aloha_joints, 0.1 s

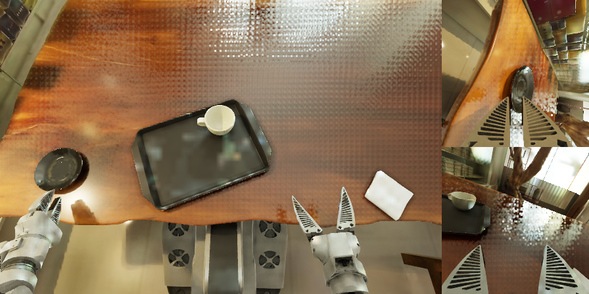R joints -156 5 6 -167 -19 -23 16, 361 -258 104, 93 0 -37, 13 -94 31, 119. L joints 142 15 -37 -153 -124 -21 48, 351 505 62, 75 33 -58, 53 23 82, 23. Camera 216 -1 753, 41 2 -91, 2 -100 -1
[2.473, 0.257, -0.649, -2.679, -2.169, -0.361, 0.838, 0.19, -2.723, 0.083, 0.105, -2.906, -0.340, -0.396, 0.276, 0.99]

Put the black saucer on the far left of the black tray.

[2.464, 0.265, -0.642, -2.662, -2.169, -0.360, 0.828, 0.19, -2.723, 0.083, 0.105, -2.906, -0.340, -0.396, 0.276, 0.99]
